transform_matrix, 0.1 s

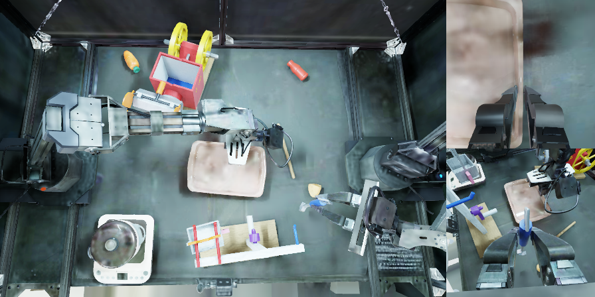R -102 -205 217, 32 81 -50, 93 -37 1, 15. L 73 -23 58, 0 2 -100, 100 -9 0, 6. Camera -122 33 850, 22 -4 -97, -1 -100 4
right matrix: 0.176 0.930 0.323 -0.102 0.465 -0.367 0.806 -0.205 0.868 0.008 -0.497 0.217; gripper: 0.015
left matrix: 0.093 0.996 0.005 0.073 0.995 -0.093 0.025 -0.023 0.025 0.002 -1.000 0.058; gripper: 0.006

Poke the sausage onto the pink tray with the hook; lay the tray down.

right matrix: 0.175 0.930 0.323 -0.102 0.465 -0.367 0.805 -0.205 0.868 0.009 -0.497 0.217; gripper: 0.000
left matrix: 0.093 0.996 0.007 0.073 0.996 -0.093 0.003 -0.026 0.003 0.006 -1.000 0.070; gripper: 0.000
